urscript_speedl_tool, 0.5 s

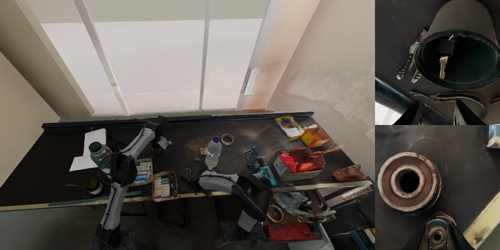R 110 861 322, 34 87 36, 74 -1 -67, 17. L -223 796 599, -28 87 41, -53 22 -82, 29. Camera 907, 0 74 68, 100 0 0

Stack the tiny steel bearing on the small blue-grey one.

speedl(in_tool([0.001, -0.003, -0.002, 0.00, 0.00, 0.00]), a=5) # right
rq_move(176) # right
speedl(in_tool([0.000, 0.000, 0.000, 0.00, 0.00, 0.00]), a=5) # left
rq_move(178) # left
